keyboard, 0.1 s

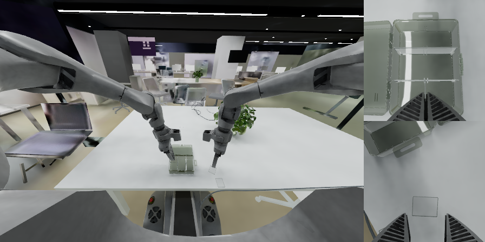R 210 523 412, 0 100 -1, 45 0 89, 52. L -47 527 435, 25 97 0, 0 0 -100, 1. Base. Camera 601, 1 50 87, 100 -2 0

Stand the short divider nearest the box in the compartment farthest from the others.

R> x1 L> f2 x1
